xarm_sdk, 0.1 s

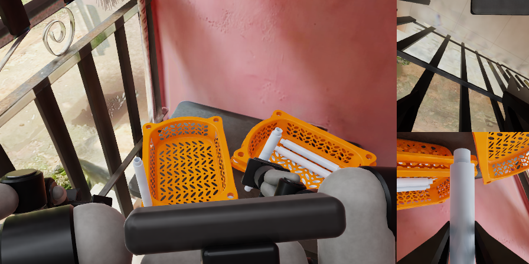R 418 -152 211, 79 -2 -62, 23 94 26, 24. L 267 302 224, -1 0 -100, -100 -1 1, 88. Camera -153 41 948, 70 -5 -72, -8 -100 -1
right.set_servo_cartesian([417.6, -152.3, 210.6, 156.8, 47.9, 148.2])
right.set_gripper_position(224)
left.set_servo_cartesian([266.7, 301.8, 224.2, 179.3, -0.1, -89.3])
left.set_gripper_position(833)

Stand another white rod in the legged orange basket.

right.set_servo_cartesian([408.8, -132.3, 202.2, 167.8, 55.2, 166.5])
right.set_gripper_position(0)
left.set_servo_cartesian([266.8, 301.7, 224.3, 179.3, -0.1, -89.3])
